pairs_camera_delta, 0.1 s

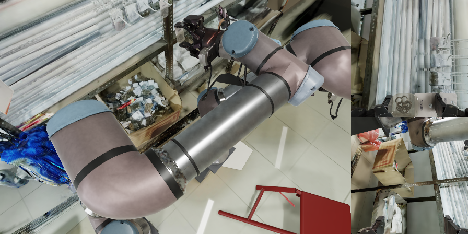R 573 -174 960, -93 -16 33, -16 -63 -76, 87. L 16 -283 681, -76 -39 52, -21 -61 -76, 67. Camera 1160, 0 -47 -88

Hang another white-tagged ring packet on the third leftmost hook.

R: position x=+0 y=+0 z=+0 rotation rx=+0.0 ry=+0.1 rz=+0.0 grip=+1 | L: position x=-12 y=-3 z=-8 grip=-40
